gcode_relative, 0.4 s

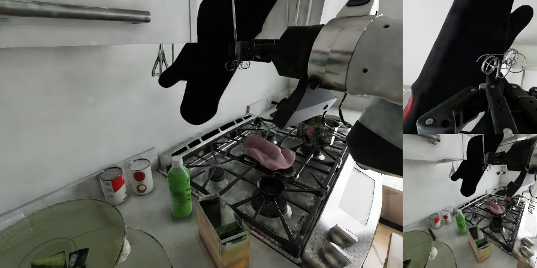R 534 214 489, 99 -15 4, 15 99 0, 7. Camera 274 561 503, 65 -62 -43, -69 -72 -1

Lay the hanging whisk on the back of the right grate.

G91 G1 X-43.6 Y-23.1 Z-19.8 A1.2 B1.5 C-6.0 S0.0
